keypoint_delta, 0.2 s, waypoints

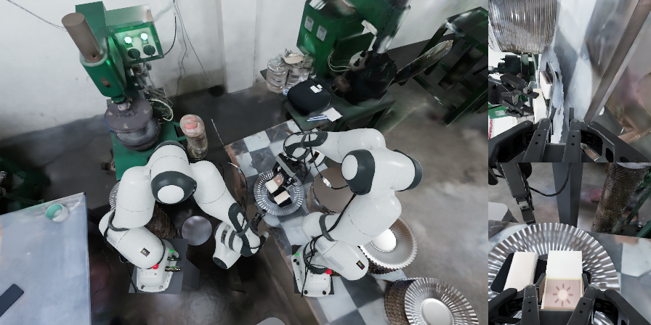R 173 1191 546, -51 80 -33, -56 -1 83, 55. L 103 1213 394, 54 44 71, -26 90 -36, 22. Camera 1245, 1 87 49, 100 -1 0

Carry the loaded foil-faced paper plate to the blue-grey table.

R503510508510501489496503514 L495498499498505499501497501
